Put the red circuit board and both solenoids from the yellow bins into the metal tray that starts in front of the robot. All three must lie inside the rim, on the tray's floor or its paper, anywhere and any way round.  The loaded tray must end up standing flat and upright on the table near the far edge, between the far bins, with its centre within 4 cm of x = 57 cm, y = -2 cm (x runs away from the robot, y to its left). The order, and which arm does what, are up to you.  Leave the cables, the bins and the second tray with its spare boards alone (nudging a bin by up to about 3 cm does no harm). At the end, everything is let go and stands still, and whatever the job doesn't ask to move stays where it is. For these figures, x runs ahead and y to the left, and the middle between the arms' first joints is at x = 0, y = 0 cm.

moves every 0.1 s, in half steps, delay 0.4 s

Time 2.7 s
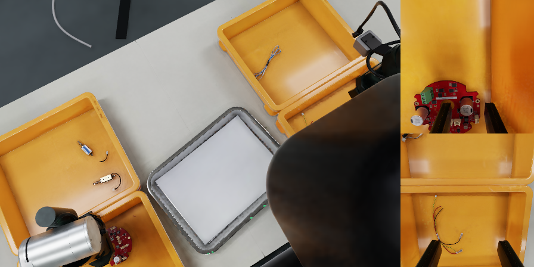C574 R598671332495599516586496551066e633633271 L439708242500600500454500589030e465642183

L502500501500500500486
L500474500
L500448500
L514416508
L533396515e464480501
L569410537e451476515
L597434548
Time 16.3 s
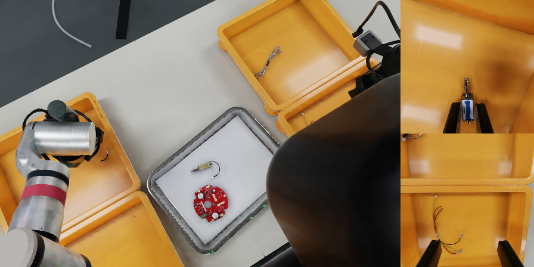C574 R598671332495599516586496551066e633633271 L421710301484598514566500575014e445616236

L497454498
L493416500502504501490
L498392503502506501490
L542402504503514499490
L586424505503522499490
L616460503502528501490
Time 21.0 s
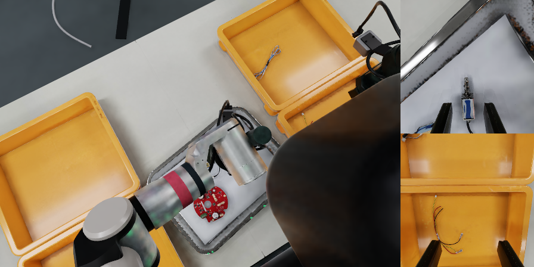C574 R598671332495599516586496551066e633633271 L517708299499598521600500507036e470630245

L523486446496424484500
L527494444495424481500
L525496443495424481500
L525498443494422482500
L525500443494422482500
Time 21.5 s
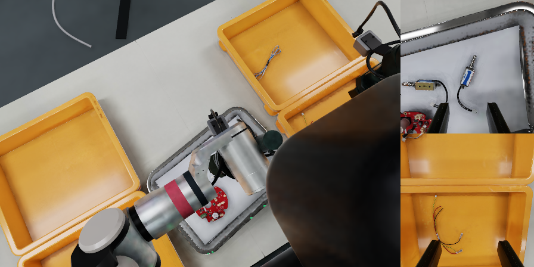C574 R598671332495599516586496551066e633633271 L520699291499598518584491554042e469633240

L527502441494422482500
L527504441493422481500e517526445
L527504441494422480500e516520444
L523504444496424484500
L522506441493428484500
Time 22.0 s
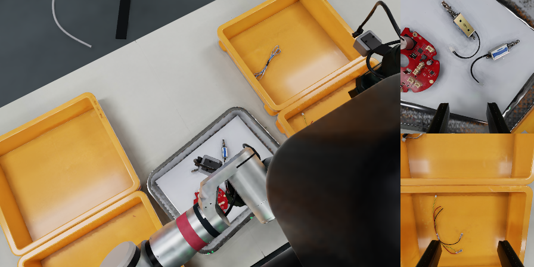C574 R598671332495599516586496551066e633633271 L526698278503599516525484596042e475643226

L525504443494432482500
L519502458496446488500
L515502467496460491500e511504467
L509500482499480495500e497500489
L501502494
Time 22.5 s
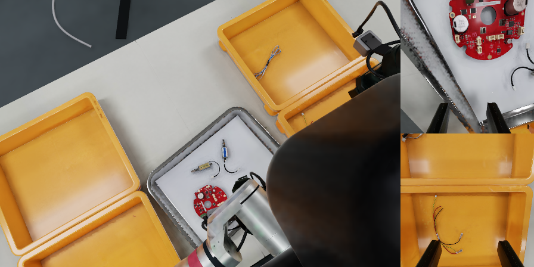C574 R598671332495599516586496551066e633633271 L532698264508599515455490589042e481649211

hold
hold
hold
L504520500
L506538501
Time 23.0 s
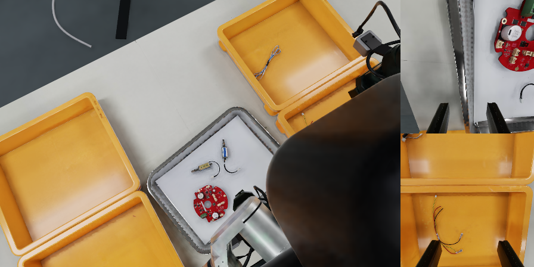C574 R598671332495599516586496551066e633633271 L534698259510598516435494576042e484650203

L503544502
L502540504
L501524503497500501460e489498514
L502508501498500499460e485498517
L498500503502502501472
L498500499502502501485
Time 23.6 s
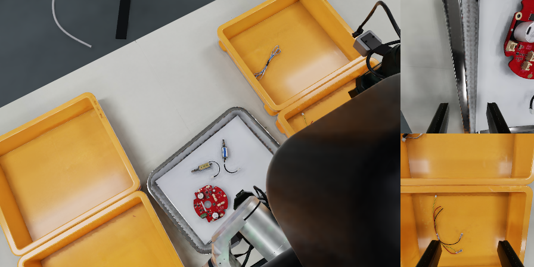C574 R598671332495599516586496551066e633633271 L535705259510598516435495576042e484650203

L500500500500500500485
L500500500500500500485
hold
hold
hold
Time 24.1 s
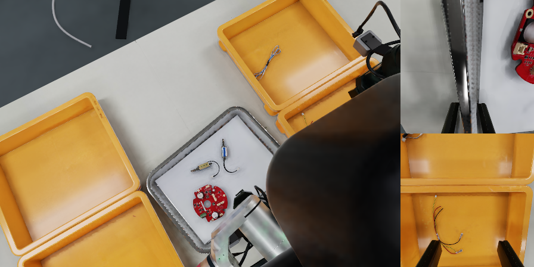C574 R598671332495599516586496551066e633633271 L535707259510598515435495576017e482649205

L494492506
L490482513502502501490
L479480527503504502490
L474484538505508503490
L464490551507508504490e468488541
L457496558507510504490e462486543
L446498570509510505490
L445498574509510505490
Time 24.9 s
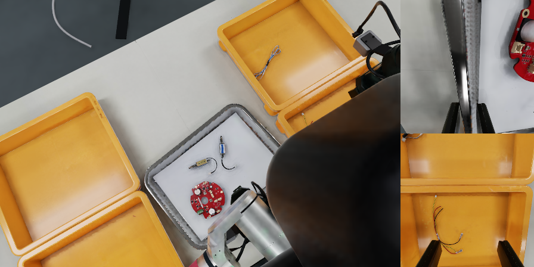C574 R598671332495599516586496551066e633633271 L532705262510598516437494577016e480649207

L445498579509508505490
L445496582507506504490
L445496582507504504490
L447496583509502505490
L448496581507500504490
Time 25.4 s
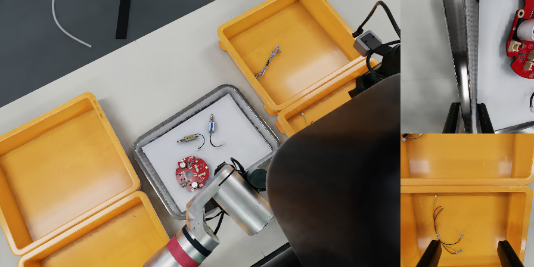C574 R598671332495599516586496551066e633633271 L521704278508598520445487582015e473645217

L449496584507500504490
L452494586508500502490
L455492585508498502490
L454492587510498504490
L455492585509500505490
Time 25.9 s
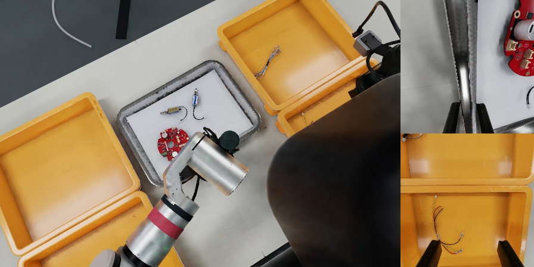C574 R598671332495599516586496551066e633633271 L507705297504597525448481583014e469641227

L458492577507500504490
L462492570506500501490
L469494558506498501490
L476494551
L486500538
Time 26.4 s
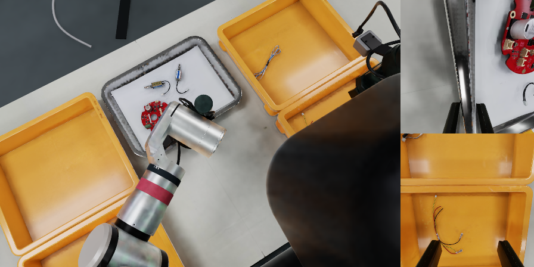C574 R598671332495599516586496551066e633633271 L495705317501595530448475582015e470635238

L491502527504500500490
L496502514
L500498507
L501496505
L502496504
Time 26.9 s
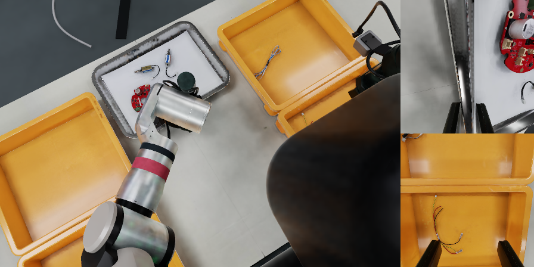C574 R598671332495599516586496551066e633633271 L488705329499594533448472581015e473630246

L502496504
L502496504
L502496504
L501496503
hold
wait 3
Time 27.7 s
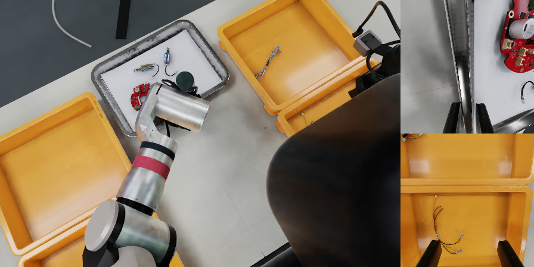C574 R598671332495599516586496551066e633633271 L488705330499594534448471580015e473629247

L497500501500500500525
L499500502500500500525
L500502500500500500520
L500504496
L500504496
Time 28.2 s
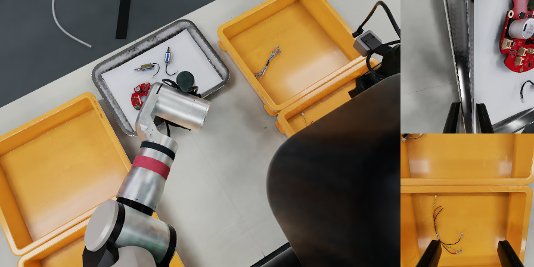C574 R598671332495599516586496551066e633633271 L488705330500594534448471580016e473629247

L499504497
hold
L501480491
L502458485
L497432470
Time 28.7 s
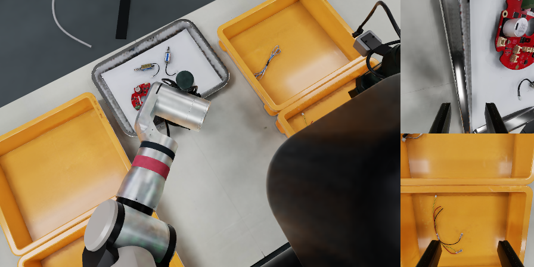C574 R598671332495599516586496551066e633633271 L488705330500594534448470580038e473629247

L492416455
L476418432
L465428411
L451454395
L447470391
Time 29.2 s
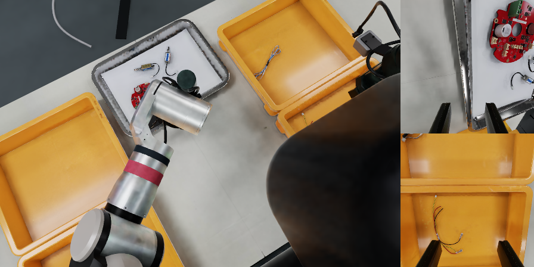C574 R598671332495599516586496551066e633633271 L488695325499594534448471580038e466630242

L447480391
L451482400
L464486422
L473490441e482494442
L487494471e494500471
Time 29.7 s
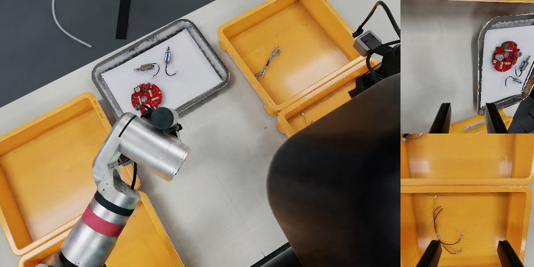C574 R598671332495599516586496551066e633633271 L478680302500594535449470580038e450630223

L495500490
hold
hold
hold
hold
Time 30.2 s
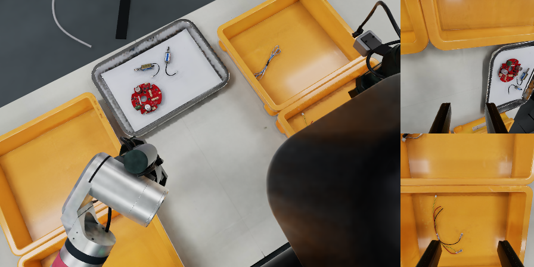C574 R598671332495599516586496551066e633633271 L471678287499594534448471580038e443629208

hold
hold
hold
hold
hold
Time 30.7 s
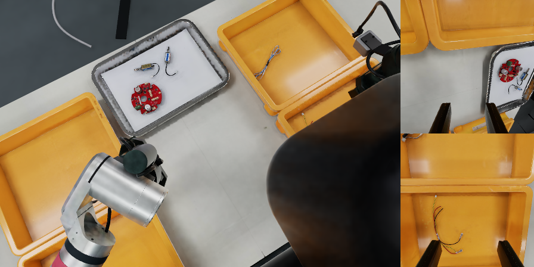C574 R598671332495599516586496551066e633633271 L471678287499594534448471580038e443628208

hold
hold
hold
hold
hold
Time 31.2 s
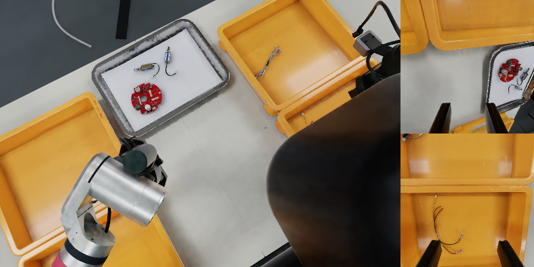C574 R598671332495599516586496551066e633633271 L471678287500594534448471580038e443628208

done
